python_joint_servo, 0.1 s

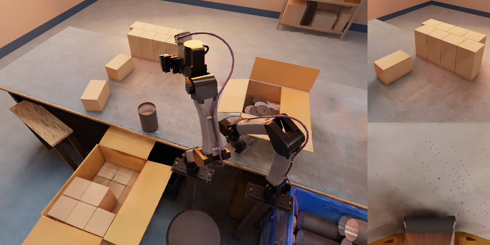R joints 57 100 53 -45 24 -89, 204 2 14, 33 -23 -92, 55 83 -1, 24. L joints 40 58 112 -63 -2 0, 158 327 534, 74 65 -15, 66 -75 0, 92. Camera -488 50 975, 60 23 -77, 36 -93 0
right.servo_j([0.995, 1.741, 0.932, -0.784, 0.412, -1.559])
right.gripper.move(0.024)
left.servo_j([0.691, 1.012, 1.963, -1.106, -0.026, -0.005])
left.gripper.move(0.092)

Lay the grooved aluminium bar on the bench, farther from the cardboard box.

right.servo_j([1.066, 1.792, 1.100, -0.952, 0.394, -1.409])
right.gripper.move(0.012)
left.servo_j([0.704, 0.999, 1.971, -1.059, 0.004, -0.007])
left.gripper.move(0.093)
